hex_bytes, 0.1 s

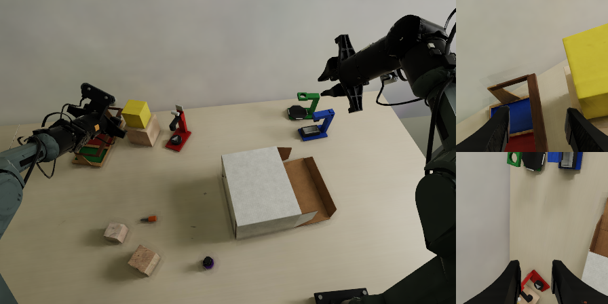R 230 415 477, -27 83 49, 18 54 -82, 29. L -357 584 539, -2 58 81, 88 40 -27, 47. Camera 723, 0 82 57, 100 0 0

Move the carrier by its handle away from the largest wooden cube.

7EB8F88147967B181EB307BA7A38237FE7467958BF
